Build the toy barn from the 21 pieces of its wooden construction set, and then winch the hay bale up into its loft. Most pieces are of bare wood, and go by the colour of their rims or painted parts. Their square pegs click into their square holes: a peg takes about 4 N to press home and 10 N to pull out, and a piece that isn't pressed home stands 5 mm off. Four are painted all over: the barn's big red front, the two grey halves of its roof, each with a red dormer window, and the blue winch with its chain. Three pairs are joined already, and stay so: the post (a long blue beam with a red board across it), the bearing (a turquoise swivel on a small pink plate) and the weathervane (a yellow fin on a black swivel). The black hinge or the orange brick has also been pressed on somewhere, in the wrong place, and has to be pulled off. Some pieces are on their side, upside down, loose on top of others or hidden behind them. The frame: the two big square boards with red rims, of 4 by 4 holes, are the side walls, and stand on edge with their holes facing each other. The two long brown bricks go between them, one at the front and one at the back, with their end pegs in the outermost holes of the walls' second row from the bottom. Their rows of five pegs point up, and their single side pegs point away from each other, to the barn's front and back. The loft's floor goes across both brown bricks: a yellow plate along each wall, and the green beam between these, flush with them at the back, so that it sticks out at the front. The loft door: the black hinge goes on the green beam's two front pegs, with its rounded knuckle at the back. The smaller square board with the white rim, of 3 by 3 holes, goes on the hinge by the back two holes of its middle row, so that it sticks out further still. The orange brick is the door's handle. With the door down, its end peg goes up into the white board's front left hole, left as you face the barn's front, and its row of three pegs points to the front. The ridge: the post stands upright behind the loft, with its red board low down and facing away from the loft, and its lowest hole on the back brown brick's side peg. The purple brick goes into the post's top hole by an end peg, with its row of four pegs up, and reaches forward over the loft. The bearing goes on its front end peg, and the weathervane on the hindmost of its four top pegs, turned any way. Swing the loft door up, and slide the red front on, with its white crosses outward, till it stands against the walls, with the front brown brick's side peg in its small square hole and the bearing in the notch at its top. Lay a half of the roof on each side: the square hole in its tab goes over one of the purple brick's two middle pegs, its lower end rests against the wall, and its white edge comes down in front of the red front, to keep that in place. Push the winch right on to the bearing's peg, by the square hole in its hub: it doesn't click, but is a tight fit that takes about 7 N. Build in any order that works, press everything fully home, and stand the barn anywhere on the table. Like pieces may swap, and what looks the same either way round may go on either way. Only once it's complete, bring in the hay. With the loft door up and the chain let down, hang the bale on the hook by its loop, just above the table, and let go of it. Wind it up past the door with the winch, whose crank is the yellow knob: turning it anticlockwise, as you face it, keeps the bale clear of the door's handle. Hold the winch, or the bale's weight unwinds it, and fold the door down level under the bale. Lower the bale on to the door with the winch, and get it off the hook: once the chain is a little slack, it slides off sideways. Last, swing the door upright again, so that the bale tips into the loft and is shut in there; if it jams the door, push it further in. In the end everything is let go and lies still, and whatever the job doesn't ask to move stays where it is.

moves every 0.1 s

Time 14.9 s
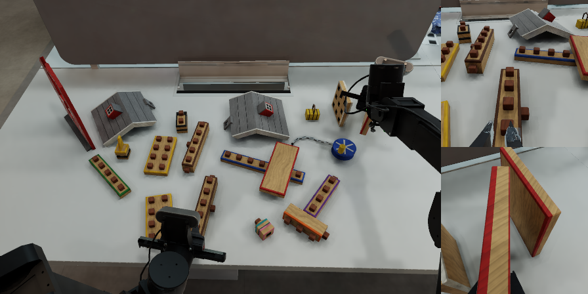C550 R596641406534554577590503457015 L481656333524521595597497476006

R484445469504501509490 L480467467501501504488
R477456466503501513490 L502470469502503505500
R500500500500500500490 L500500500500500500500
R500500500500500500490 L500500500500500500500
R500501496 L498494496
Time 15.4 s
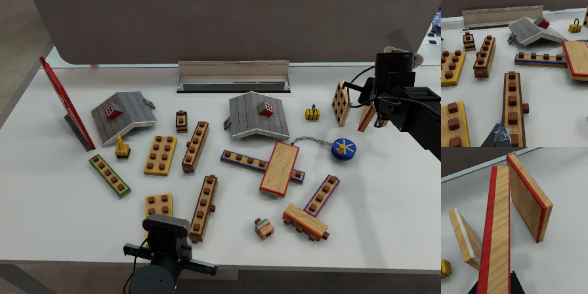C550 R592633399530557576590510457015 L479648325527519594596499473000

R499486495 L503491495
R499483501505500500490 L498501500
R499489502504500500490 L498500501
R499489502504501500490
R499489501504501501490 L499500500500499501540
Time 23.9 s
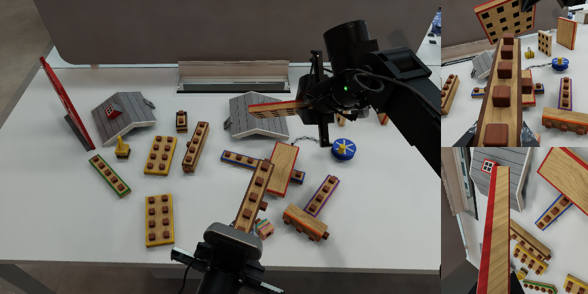C550 R534618371470575559501562421015 L506628312537512592592508462031

R474499472485507517490
R473498471484507517490
R474498470483507516490
R476499470482507515490
R484500479488504510490
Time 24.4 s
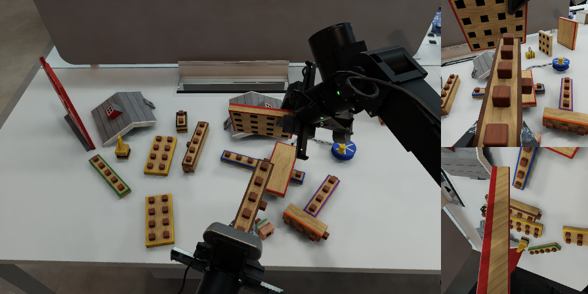C550 R523616360459578548478542412015 L506628312536512592592508463031

R487500481488504509490
R487500480488504509490
R485501478487503509490
R488501484491501506490
R491502486491501505490
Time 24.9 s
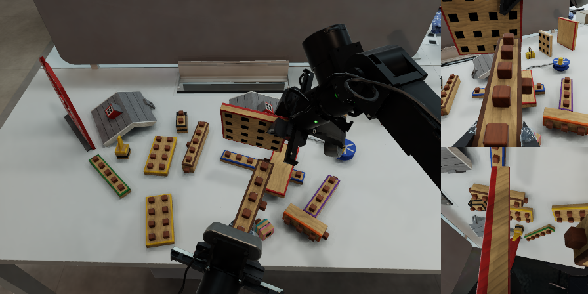C550 R518615354454578542469530410015 L506628312536512592592508463031

R492501486492501505490
R491500486492501505490
R491501486492501505490
R492502487492500504490
R492501487492500504490
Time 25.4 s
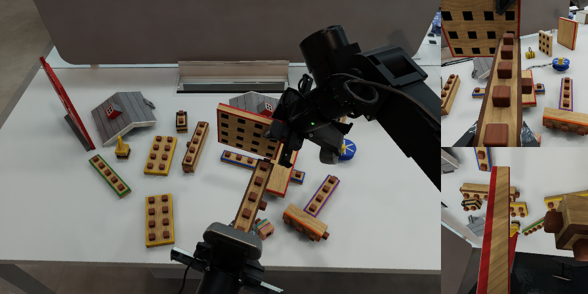C550 R516614351451579538464521409015 L506628312536512592592508463031

R492501487492500504490
R493502489494500503490
R495502491495499502490
R497502493496498502490
R497503494496498502490
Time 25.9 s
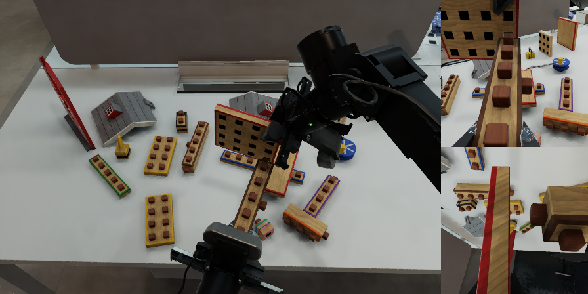C550 R515614349450579536462517409015 L506627312536512592592508463031

R497503494497498501490
R497503494497498501490
R498503496497499501490
R499502497
R499502499
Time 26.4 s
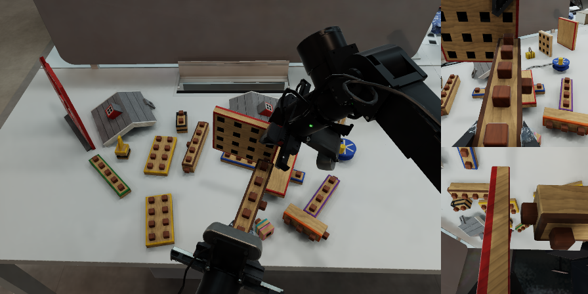C550 R514614348449579534463515408015 L506627312536512592592508463031

hold
hold
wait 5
L500498502
L501496504501499501490
L501497503
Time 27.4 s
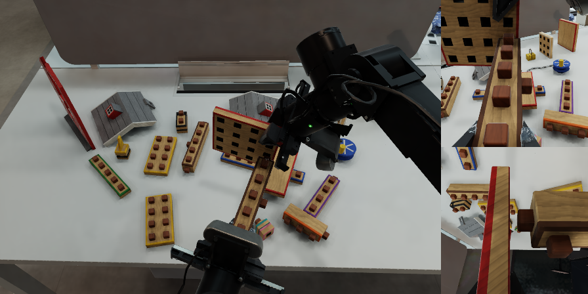C550 R514614348449579533463514408015 L506626313536511593593508463031

hold
hold
hold
hold
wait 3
L500499500501499499490
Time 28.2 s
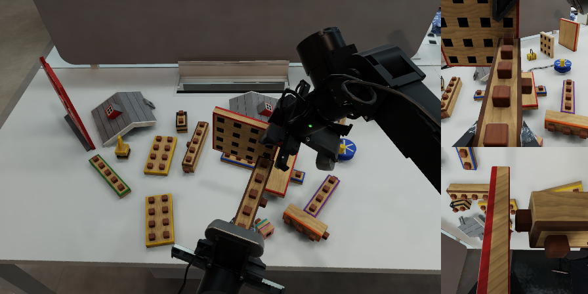C550 R514614348449579533463514408015 L506626313535511593593509464031

L499499501
hold
hold
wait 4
L501501502
L501501503
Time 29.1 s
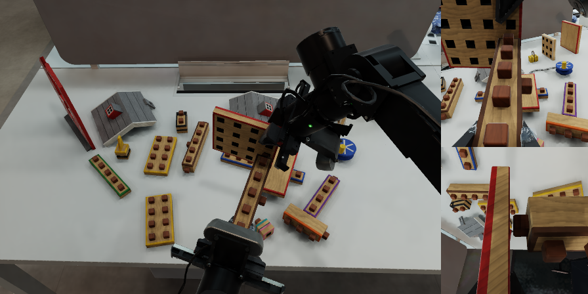C550 R514614348449579533463514408015 L506626314534510593593509465031

L502501504
L503500504
R500500499 L504499504
L504498503
R499500497 L503498502
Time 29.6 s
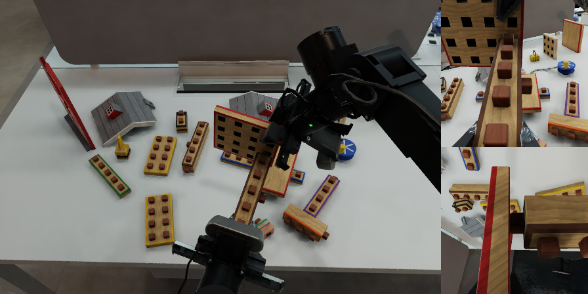C550 R514614348449579534462515409015 L506627315534510593593510465031

R499501497 L503498501
R499500497 L503498501
R499500496 L503498501
R498500496 L503498501
R498500496 L502498501
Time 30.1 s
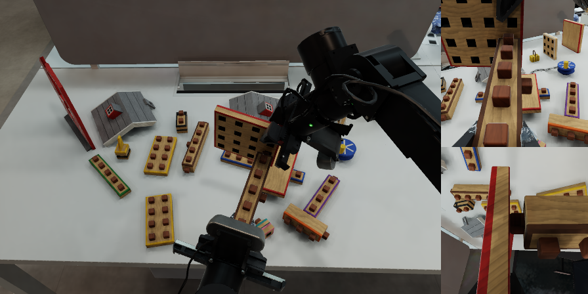C550 R515614349449579535462516409015 L506627316534510593593509465031

R498500496 L501499500
R498500496
R498500496
R498500496
R498500496 L499500495
R498500497 L498500492
R498500498 L497501492
R498499501 L498501495
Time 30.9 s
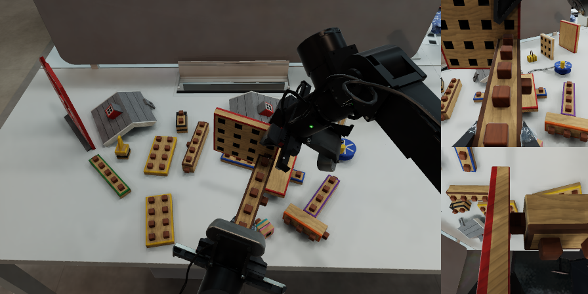C550 R514614347449579533463514408015 L506626314535510593593509464031

R499499502 L500501496
R501500503 L501500499
R503500507503502499490 L502500502
R504500507503502498490 L503501503
R504500505 L503501503
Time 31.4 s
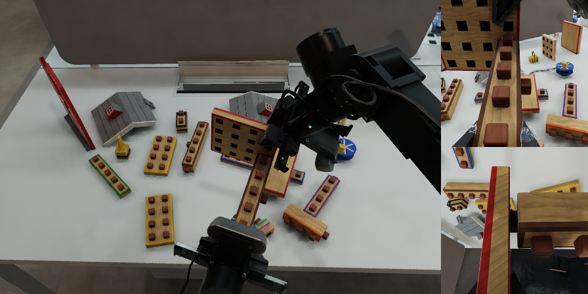C550 R514614347448579532463514408015 L507626315534510593593509465031

R503500503 L503501502
R501500501500500500490 L502500502
hold
hold
hold
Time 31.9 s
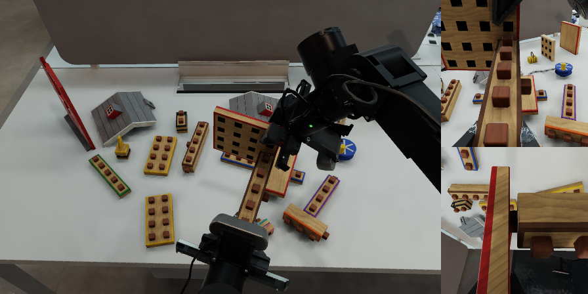C550 R514614348449579534462515408015 L508626315535510593593509465031

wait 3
R498502493495499501490 L501499500
R497504488492499502490 L502497501501499499490
R495505485490499503490 L502496502
R494504485491498503490 L501496502
R492504483490497504490 L500495503501500498490
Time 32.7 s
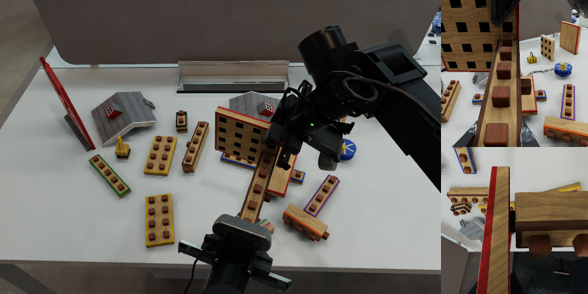C550 R515614348449580532462512408015 L508626315534510593593510465031

R492505480489497504490 L500494503
R491505478487497505490 L500494504501500497490
R490506475486497505490 L500493504501500496490
R489507472484496505490 L500493505502499496490
R488507472485496505490 L500493505502499496490
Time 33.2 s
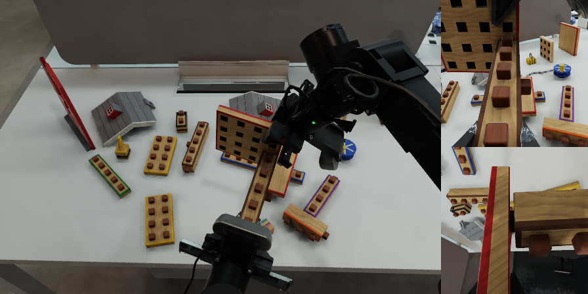C550 R516614348449580531461510409015 L509626315535509593593509464031

R488507472485496505490 L499493504501499497490
R487507471485496505490 L498492504
R487507471485496505490 L498493504
R487507471486496505490 L498493504
R487507471486496505490 L498493504
R487506471486496505490 L498492504
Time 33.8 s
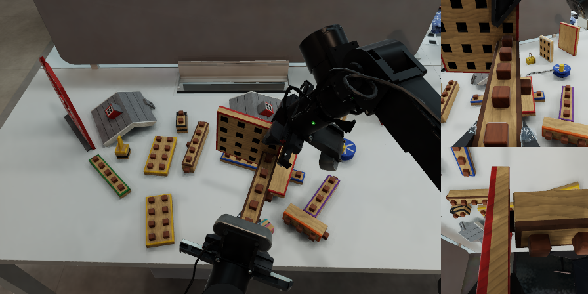C550 R516615348449580531461510409015 L509626315535510593593508464031

R488505471486496505490 L498492504502499497490
R488505471486496505490 L498492504502499497490
R488505471486496505490 L498491504502499497490
R488505471486496505490 L499492504501499497490
R487505471486496505490 L499492504
R487503472487495506490 L498495504501499499490
R486501472488495507490 L497498505500499500490
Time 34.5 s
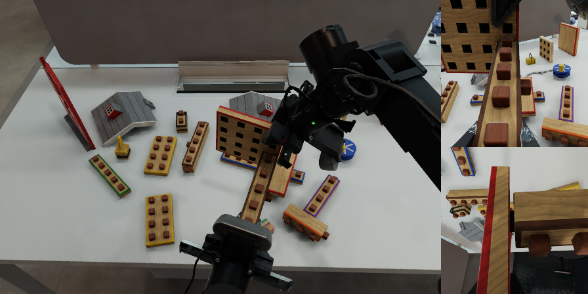C550 R515615348449580531461510409015 L509626315535509593593508464031

R486500472488494507490 L496500505
R486500473488494507490 L497499504
R486499472488494507490 L497499504
R486500473488494507490 L496500504
R486500474488495507490 L496499504
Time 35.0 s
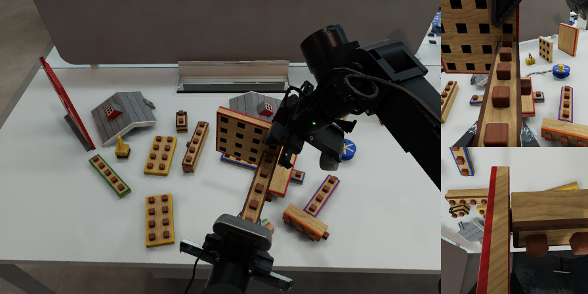C550 R516614347449580530461510408015 L509626315535509593593508464031

R486500474488495507490 L496499504
R486500474488495507490 L496500504
R485500474489495507490 L496500504
R485501474488495507490 L496500504
R486501474488495507490 L496500504
R486500474488495507490 L497500504
R488500480493496505490 L497500503500499501490
R489499486496496504490 L497500502499499502490
R491498490498497503490 L498500501
R491498489498497503490 L498501501
R493499492499498502490 L498501501
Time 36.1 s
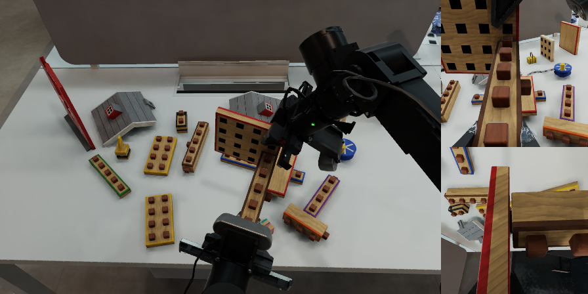C550 R515615347448580531462511408015 L509626316534510593593509465031

R495498495500498501490
R496498497502499500490
R497498500503499499490
R498497502504499499490
R499497501503499500490
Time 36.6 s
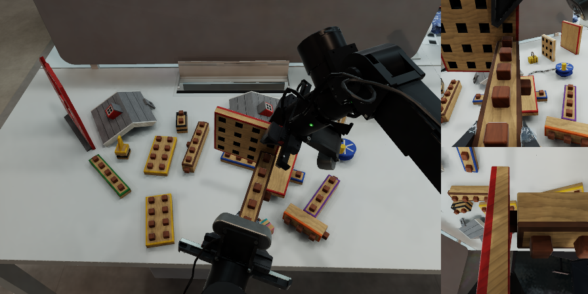C550 R515615348449579533463514408015 L508626316534510594593509465031

R499497500
R499497500
R499497500
R499497500
R499497500
R499497500
R499498500
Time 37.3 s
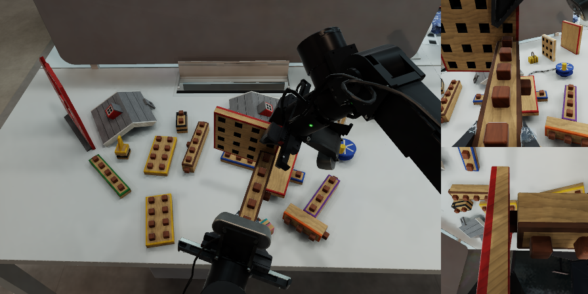C550 R515615348449579534463515408015 L508626316534510594593509465031

hold
hold
hold
R498501492495500501490 L501499500500500499490
R496503486491499502490 L500497500501500498490
R495505482488499503490 L500496500
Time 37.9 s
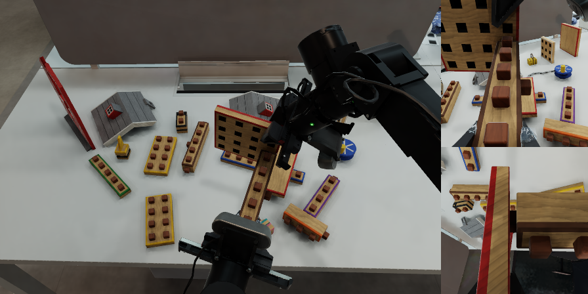C550 R515614348450579534462515409015 L509625316534510593593508465031

R494508481487498504490 L499497500
R492509478486497504490 L499497502501500499490
R492509478485497505490 L499496503502499498490
R491509477484497505490 L499495504502499497490
R490509474483497506490 L499494504502499497490
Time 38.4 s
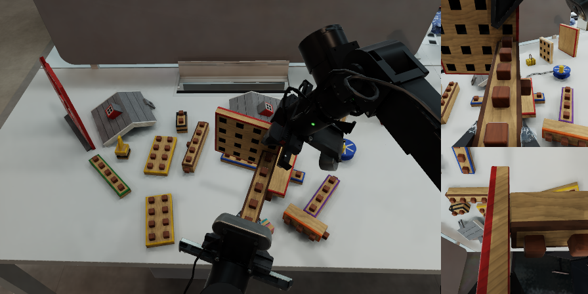C550 R515614347449580531462512408015 L509625315535509593593508464031

R489509471481497506490 L499493505502499497490
R488509469480497507490 L499493505502499496490
R488509469480497507490 L498493505502498497490
R487509469481497507490 L498493505502498497490
R486509469481497507490 L497493505502498497490
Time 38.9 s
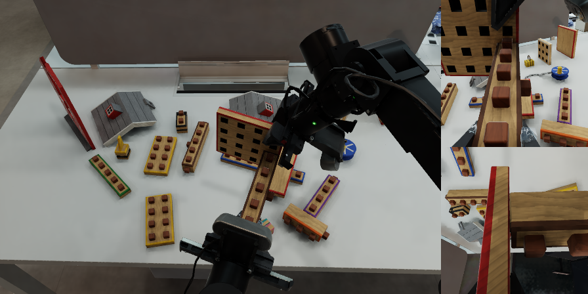C550 R516614347450581530461510408015 L509625315536508593593508463031

R486509469481497507490 L497493505501498497490
R486508469482496507490 L497493505501498497490
R486508469482496507490 L497494505501498497490
R486509469482496507490 L497494505501498497490
R486508469482496507490 L497494505501498497490
R486508469482496507490 L497493505501498497490
R486507469482496507490 L497493505502498497490
R486507469482496507490 L497493505502498497490
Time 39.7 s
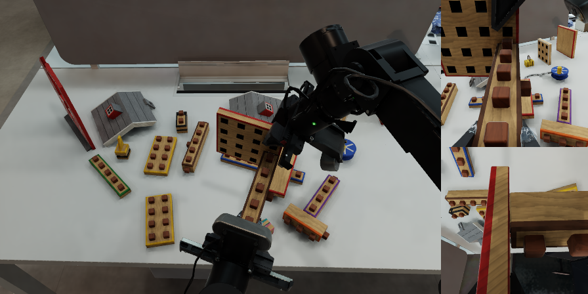C550 R516614347450581530461510408015 L509625315536508593593508463031

R486508466481496507490 L496492506502497496490
R486509463480495507490 L495490507502496496490
R486509463480495507490 L496491507501496496490
R486508464480495507490 L495491507501496496490
R486507464480495507490 L495491507502496496490
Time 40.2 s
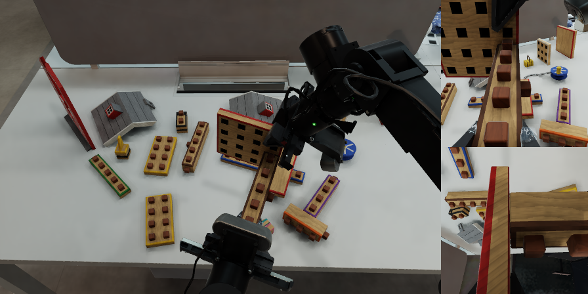C550 R516615347450581530461510408015 L509625315536508593593507463031

R486507463481494507490 L495491507502496496490
R486507464481495507490 L495491507502496496490
R485508464481495507490 L495491507502496496490
R485507464481495507490 L495491507502496496490
R485507464481495507490 L495491507502496496490
R485507464481495507490 L495490507502496496490
R485507464481495507490 L495490507502496496490
R485506463481494507490 L494491507502496496490
R485505463481494507490 L493492507501495497490
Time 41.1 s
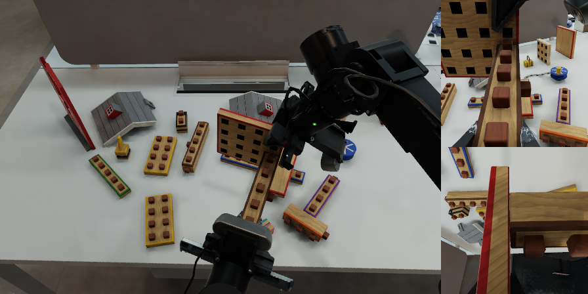C550 R516615347450581530462510408015 L510625315536508593593507463031

R485505463481494507490 L493492507501495497490
R485506463481494507490 L493493507501495497490
R485507463481494507490 L493494508501495497490
R485507464481494507490 L493494508501495497490
R485507464481494507490 L493494508501495497490
R485507463481494507490 L493494508501495497490
R485507464481494507490 L493494508501495497490
R485507464481494507490 L493494508501495497490
R485507464481494508490 L493494508501495497490
R485507463481494508490 L493494508501495497490
R484506464481494507490 L493493508502495497490
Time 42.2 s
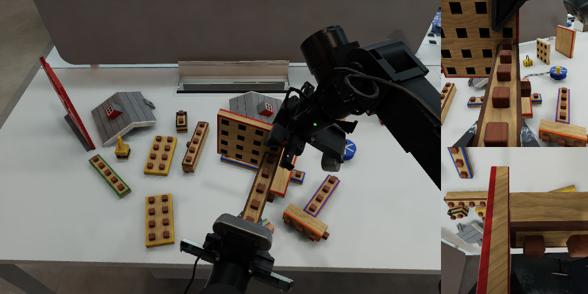C550 R516615347450581529462510408015 L510625315537508593593507463031

R486503473487495506490 L494497505500496499490
R488502480491496505490 L495502503499497502490
R489502486494497504490 L496505502498498504490
R489500487495497504490 L496504503499498503490
R491500490497498503490 L496504503500498503490
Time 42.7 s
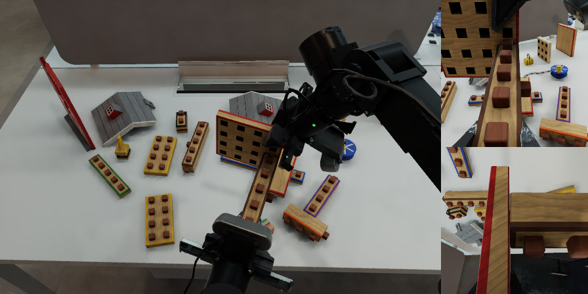C550 R515615347449581529463510408015 L509625315536510593593508463031

R493499493499499502490 L497504503500498503490
R494498496500499502490 L497503503
R496499499501499501490 L498503502
R497499501502500501490 L498504502
R498498504503500500490 L499503502
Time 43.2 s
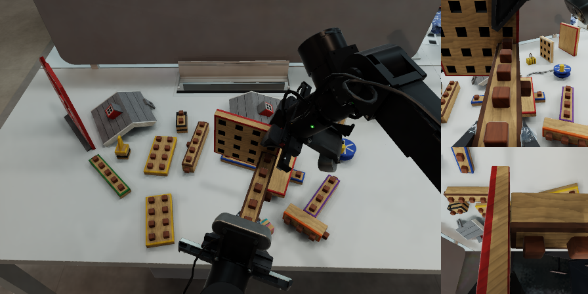C550 R515615347449580532463513408015 L509625316535510593593509464031

R499497506504501499490 L499503501
R500498505503501499490 L499502500
R500499504 L500502500
R501499504 L501502499
R502499504 L501502499
R502499504
R502499504
R502499504
R501499503
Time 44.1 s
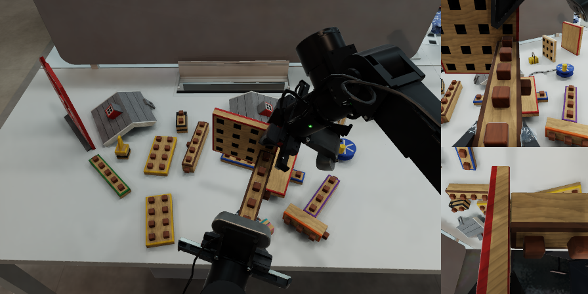C550 R514614347449579533464515408015 L508625316534510594593509466031

R502499503
R502500503
R502500503
R502500503
R501500502
R501500502
R501500502
R501500502
R501500502
R501500502
hold
L500500500500500500524
L500500500500500500524
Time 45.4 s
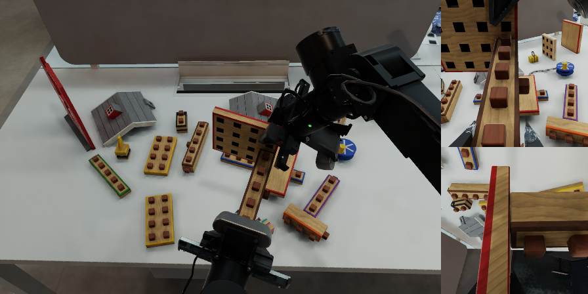C550 R514614349450579535463517409015 L509626316535511593593511464043

L500499500500500499519
R499502494497499501490 L496495502500497497500
R499503494497499501490 L496495502500497497500
R499503494497499501490 L497496502501497497500
R500502495 L498496501501499497500
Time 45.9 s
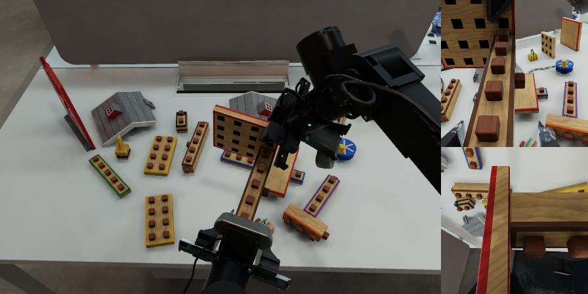C550 R514614349449579535462516409015 L508626316534511593593511465054

R500500497 L497496495
L496498489
L495490484
L493484483
L493480482
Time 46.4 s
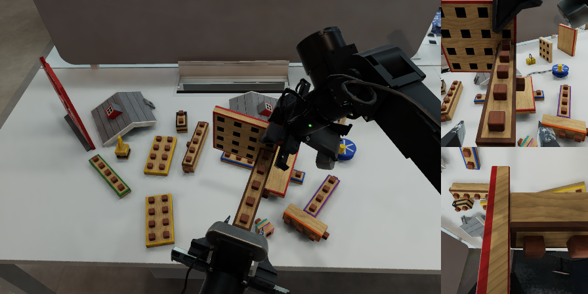C550 R514614348449579534463516409015 L507621310535510593593509464054

L493479482
L495489489
L497498497
L499502501
hold
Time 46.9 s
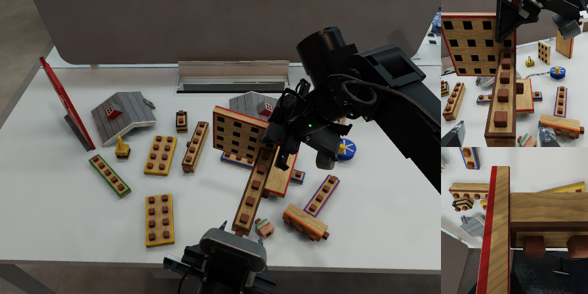C550 R514614348449579534463516409015 L505616306535510593593509464054

hold
R511497499505494498490 L500501501500499501508
R521494499509489497490 L500501501500499501508
R529491500514486496490
R530492499516485496490
R528493498518484496490 L503504512498499502500
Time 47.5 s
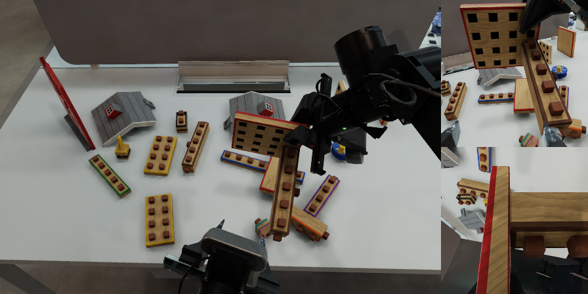C550 R526612347447576537478530407015 L505617307534511593593510465061

R527492498519483495490 L506507523497498504500
R523493498518485495490 L508512530496499505500
R520494498516487495490 L508514532495501505500
R515496499514489496490 L507513529495501505500
R514496498513490496490 L505514529494501505500
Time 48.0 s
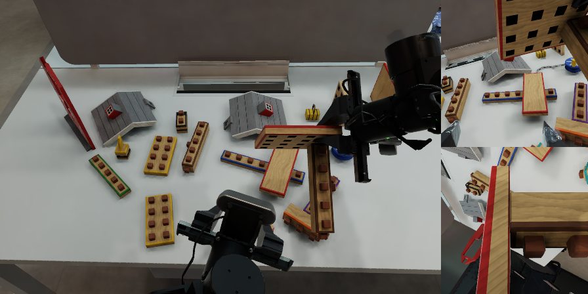C550 R537610345444571543498551414015 L508622321529519594594514468061

R514496498513490496490 L503516531493501505500
R515496497514490496490 L501517533493501505500
R515497497514490495490 L500518532493501504500
R514497497514490495490 L498518531493501503500
R514497497514491495490 L497518531492500503500
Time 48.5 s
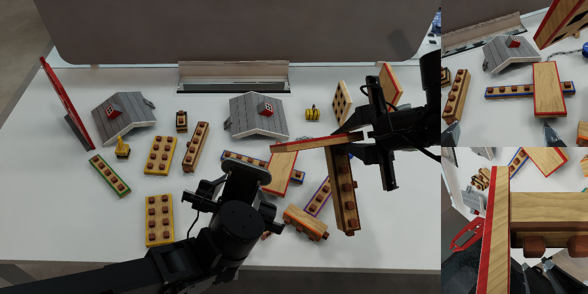C550 R545609342442566548513565425015 L506631338526532591593517468061

R513497497514491494490 L495518530492500503500
R513497496514491494490 L493519530492500502500
R513498496514491494490 L491520530492500502500
R512499496514491494490 L489519528492500501500
R511499496515491493490 L488519527492500500500
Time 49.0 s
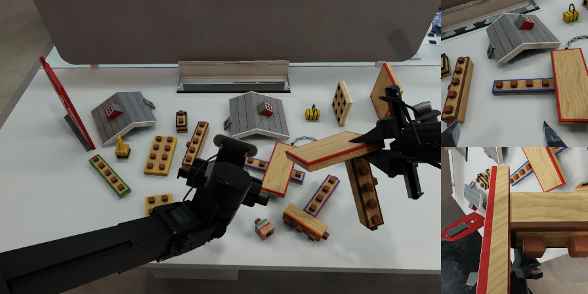C550 R552609338442562553527576441015 L501640353522544587594515469061

R511498496515491493490 L487519527492500500500
R511498496515492493490 L486519526492500500500
R511499495514492493490 L485519525492500500500
R511499495514492493490 L484519525492500499500
R510499495514492492490 L482520523492500498500
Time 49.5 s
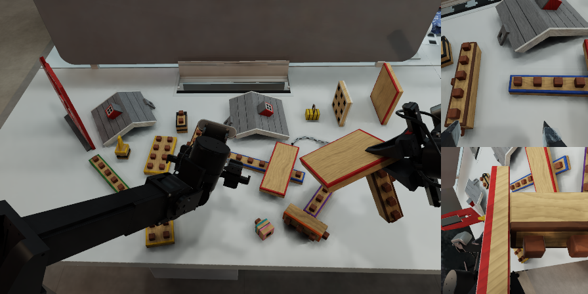C550 R558610334443558558540582459015 L492649367519555581595510471061

R509499496514492492490 L480520522492499498500
R509500495515492492490 L480519521492499498500
R509500495515492492490 L480519521492499498500
R508500495514492491490 L479520520492499497500
R508500496514492491490 L479520519492499497500
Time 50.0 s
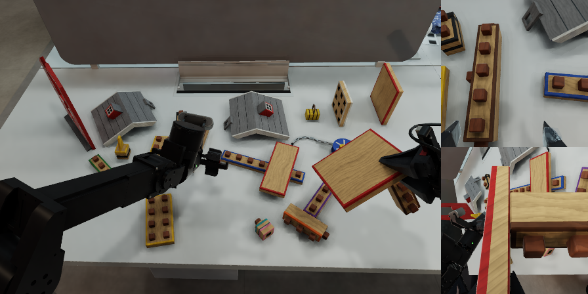C550 R562611330444553563553582478015 L480659378517565574597504475061

R509501494516492489490 L480521519493500496500
R510502492518492488490 L482522520493500496500
R507500496514493491490 L490515513495500498500
R506501496514493490490 L499506503
R508503493516492488490 L504500499
